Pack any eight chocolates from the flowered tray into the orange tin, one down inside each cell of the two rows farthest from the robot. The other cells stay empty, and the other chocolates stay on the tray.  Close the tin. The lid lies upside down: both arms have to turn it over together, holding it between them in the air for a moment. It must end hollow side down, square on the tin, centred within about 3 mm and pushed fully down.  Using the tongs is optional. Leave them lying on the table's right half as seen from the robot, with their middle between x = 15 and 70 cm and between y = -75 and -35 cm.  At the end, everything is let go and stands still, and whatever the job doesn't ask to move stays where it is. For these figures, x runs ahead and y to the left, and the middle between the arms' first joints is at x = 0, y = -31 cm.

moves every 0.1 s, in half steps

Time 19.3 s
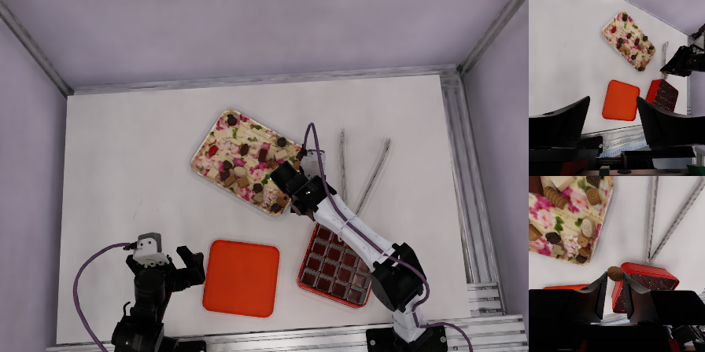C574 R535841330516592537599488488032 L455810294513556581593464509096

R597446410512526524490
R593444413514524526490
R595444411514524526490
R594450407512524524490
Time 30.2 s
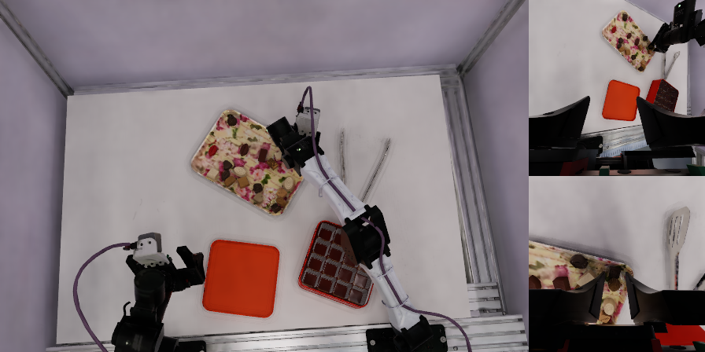C574 R530861373520584551597492475042 L455810294513556581593464509096

R502508500
R503502497
R503502497
R503502495498502498465
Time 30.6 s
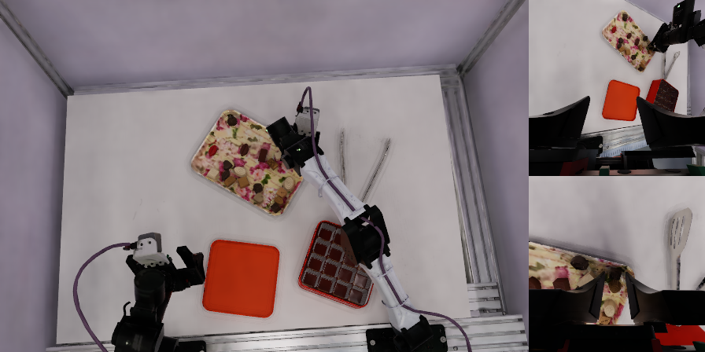C574 R530861374520584551597492475037 L455810294513556581593464509096

R503502495498502498465
R503502495498502498476
R503502495498500498484
R500480498502500502484
R498458502505500505484
R509418486505502505490
R520380469503502505490
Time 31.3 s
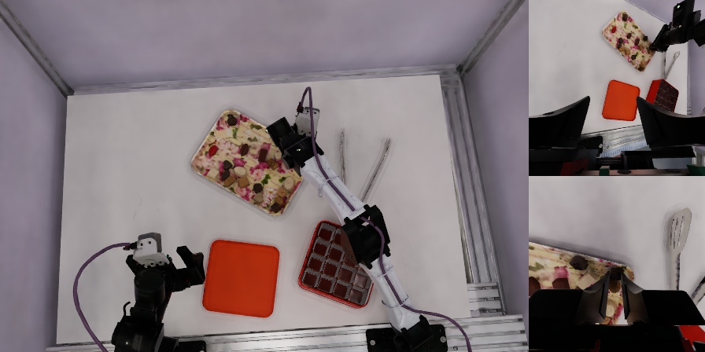C574 R530861373521584550596490475024 L455810294513556581593464509096

R542348433500504508490
R554320412503506514490
R570340384504508518490
R573374371505508521490
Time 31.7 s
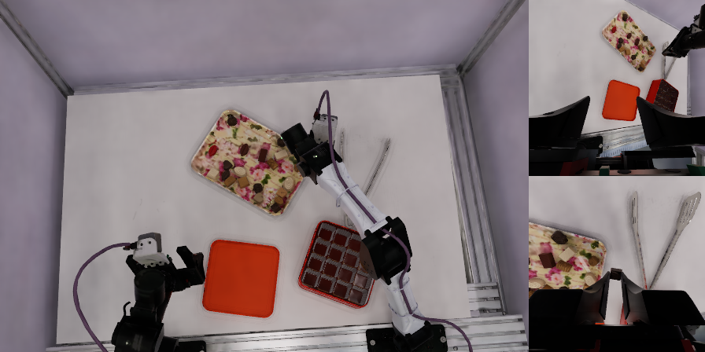C574 R542843357524586545596487474024 L455810294513556581593464509096

R575424360503508522490
R568456366503506524490
R565468370505506523490
R563468373506506525490
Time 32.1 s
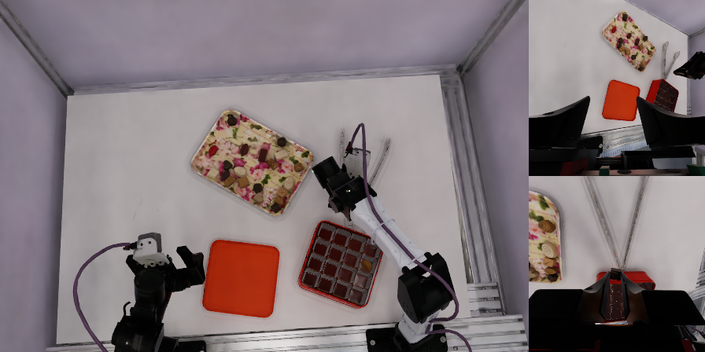C574 R557840334524589539595487472024 L455810294513556581593464509096

R562464375508508525490
R563466373508508525490
R553492390505506523490
R543518402502504520490
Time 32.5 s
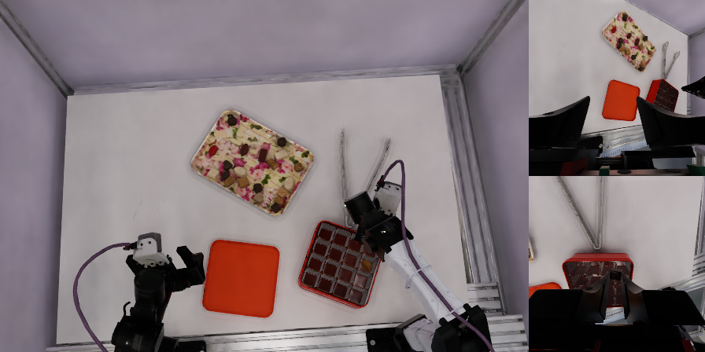C574 R572837311520590539594493467024 L455810294513556581593464509096

R519538440502502516490
R500546471503500514490
R482524502507500515490
R477504515509500514490
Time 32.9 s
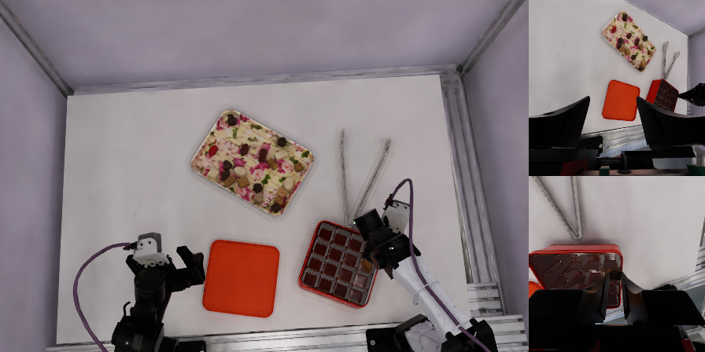C574 R576845302520592535594492467024 L455810294513556581593464509096

R476490520511500514490
R479490517509500514490
R481490515509500512490
R480490513507500513490
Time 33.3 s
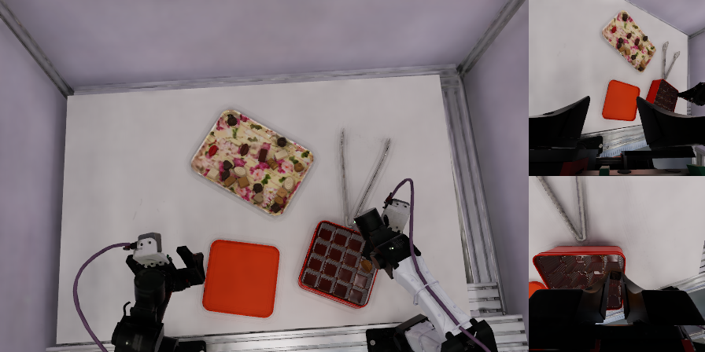C574 R575845304518591537594494467024 L455810294513556581593464509096

R484490510507500511490
R487490507506500507490
R493492504505500505490
R497494503
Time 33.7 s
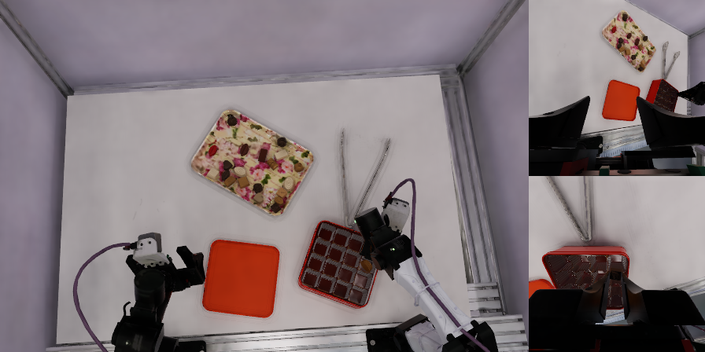C574 R573844305515591539594499467024 L455810294513556581593464509096

R498496500
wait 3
R507502503499498494490
R512504508500496490490
R510514508497496488490
R510522508493496487490
R510536506489498486490
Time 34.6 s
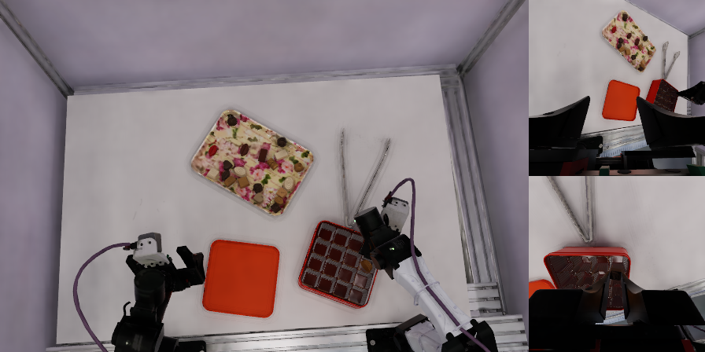C574 R573845305515591538594499467024 L455810294513556581593464509096

R512546506484498483490
R509548504484498483490
R509548504484498485490
R510532506491498488490
